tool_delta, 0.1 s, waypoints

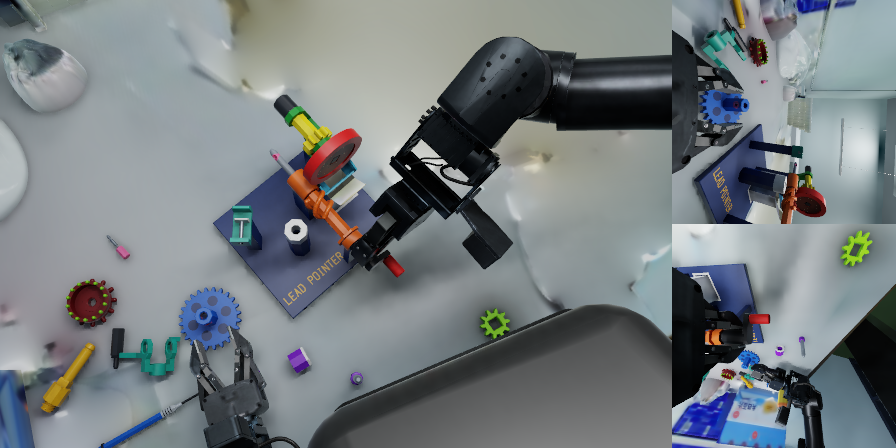R 44 760 158, -47 77 -42, -58 -64 -51, 23. L -180 848 35, -38 16 91, 92 -2 39, 47. Camera 907, 0 97 25, 100 0 0

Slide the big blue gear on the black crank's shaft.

R495500499501498500478 L497495500501502502501
